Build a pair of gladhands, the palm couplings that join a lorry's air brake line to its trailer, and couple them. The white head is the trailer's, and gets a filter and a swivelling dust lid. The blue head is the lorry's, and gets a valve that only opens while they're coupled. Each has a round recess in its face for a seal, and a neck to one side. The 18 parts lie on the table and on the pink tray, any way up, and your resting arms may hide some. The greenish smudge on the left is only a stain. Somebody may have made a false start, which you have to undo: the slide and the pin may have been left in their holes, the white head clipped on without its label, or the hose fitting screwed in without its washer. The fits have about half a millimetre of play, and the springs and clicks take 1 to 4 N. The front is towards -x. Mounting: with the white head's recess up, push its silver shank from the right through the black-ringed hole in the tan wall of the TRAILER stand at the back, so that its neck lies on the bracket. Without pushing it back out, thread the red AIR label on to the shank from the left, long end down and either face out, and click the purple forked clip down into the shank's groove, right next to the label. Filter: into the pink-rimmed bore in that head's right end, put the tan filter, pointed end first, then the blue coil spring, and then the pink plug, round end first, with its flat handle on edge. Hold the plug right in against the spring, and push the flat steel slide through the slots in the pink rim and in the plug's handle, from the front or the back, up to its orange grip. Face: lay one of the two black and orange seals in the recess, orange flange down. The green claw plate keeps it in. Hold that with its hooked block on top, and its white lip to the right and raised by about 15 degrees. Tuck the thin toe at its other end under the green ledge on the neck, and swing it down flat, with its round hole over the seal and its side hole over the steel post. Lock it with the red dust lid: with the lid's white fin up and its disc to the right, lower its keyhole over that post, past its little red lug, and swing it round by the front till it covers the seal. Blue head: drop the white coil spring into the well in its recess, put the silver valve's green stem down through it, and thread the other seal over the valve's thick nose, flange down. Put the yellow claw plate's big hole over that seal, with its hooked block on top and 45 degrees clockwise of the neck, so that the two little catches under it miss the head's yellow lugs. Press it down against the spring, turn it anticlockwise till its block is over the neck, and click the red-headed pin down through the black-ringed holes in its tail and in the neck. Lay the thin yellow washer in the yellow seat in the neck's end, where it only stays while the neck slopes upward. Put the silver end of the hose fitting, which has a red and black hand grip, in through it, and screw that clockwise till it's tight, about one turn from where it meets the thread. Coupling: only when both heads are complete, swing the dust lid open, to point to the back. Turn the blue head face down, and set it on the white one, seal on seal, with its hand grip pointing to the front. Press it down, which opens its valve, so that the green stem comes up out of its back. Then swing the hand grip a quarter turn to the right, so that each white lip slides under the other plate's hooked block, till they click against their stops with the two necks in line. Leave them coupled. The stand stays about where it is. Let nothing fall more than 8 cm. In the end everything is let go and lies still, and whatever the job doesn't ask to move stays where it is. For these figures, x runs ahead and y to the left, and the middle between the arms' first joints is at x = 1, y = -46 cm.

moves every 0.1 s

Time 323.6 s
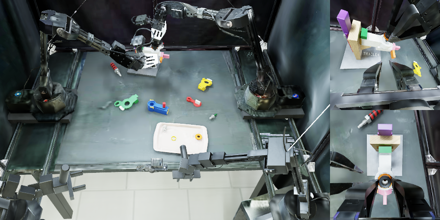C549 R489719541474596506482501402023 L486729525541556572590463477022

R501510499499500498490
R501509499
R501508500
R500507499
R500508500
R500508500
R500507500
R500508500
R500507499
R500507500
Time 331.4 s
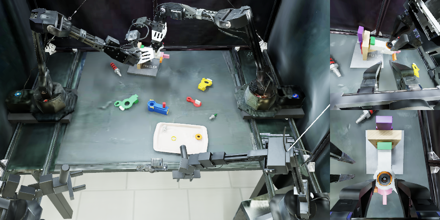C549 R490721541477597504482500402034 L480721525538557573591463481022

R497484501 L470469503501495500500
R497487501 L478478502500496500500
R498490500 L476481506500495500500
R498491501 L471481509500494501500
R498491501 L465477513500492501500
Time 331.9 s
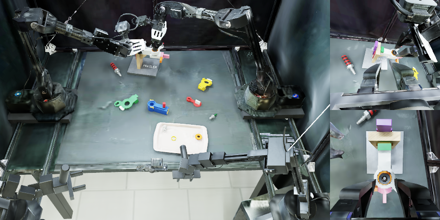C549 R490720541477597504482500402034 L469711528532556576592463488022

R498491501 L475484509500494500500
R497491501501500503500 L474491514500494500500
R497491501501500503500 L471497519500493501500
R498491501 L465497526500491501500
R498491501 L476499518500494501500
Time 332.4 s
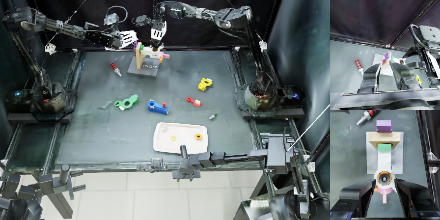C549 R490720541477597504481500402034 L457707536524556579593462499022

R498491500 L482508520500494501500
R498492501 L484517523500494501500
R498492500 L482523530500492501500
R498492500 L487518522500495502500
R499492500 L491522520500496502500
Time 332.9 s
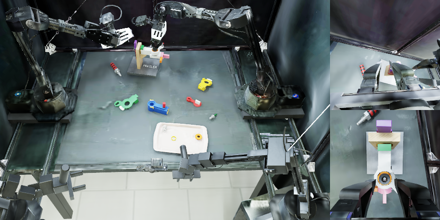C549 R490720541477597504481500402034 L450712546516556581592462509022

R498492500 L494528522500496502500
R499492500 L493535527500495502500
R499492500 L494526520500497502500
R498487498501499502500 L497514509
R497482496501498502500 L500506502
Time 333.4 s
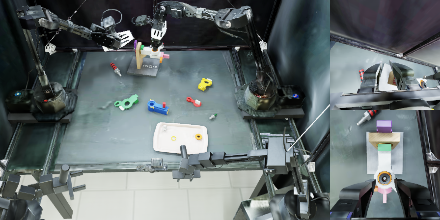C549 R490719541477597504482500402034 L448720553511556582592462513022

R492485482500491505519 L500504500
R487492469499485507519 L500504499
R488498469499486506511 L500503499
R489506467499486506500 L500504499
R490512467498485506500 L500504499
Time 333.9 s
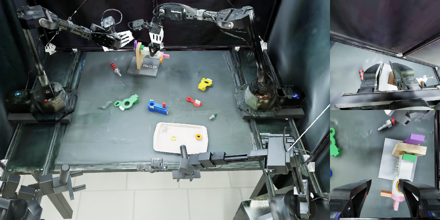C549 R485719530469595498501498400053 L449720553511556582592462513022

R491512470498486506500 L500504499
R490513467498486506500 L500504499
R489514465498485506500 L500503499
R490513467498486506500 L500503499
R490515466498486506500 L500502500
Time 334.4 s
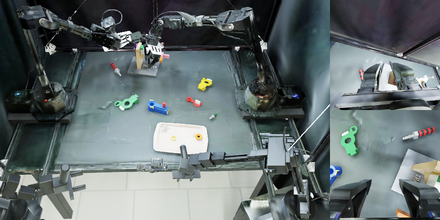C549 R480725517463592488524497403053 L449721553511556582592463513022

R490517466498485506500 L500502500
R491518468498486504500 L500502500
R491521467497486504500
R491526465497485504500
R492525468497487503500
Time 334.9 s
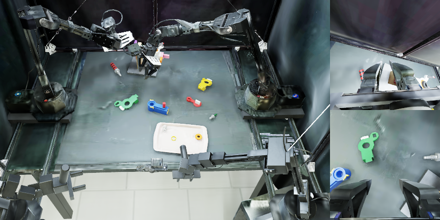C549 R474731503459588478546499411053 L449721553511556582592463513022

R492524467497487503500
R493524469497487503500
R494523471497489502500
R496519477497492501500
R497518483498494500500
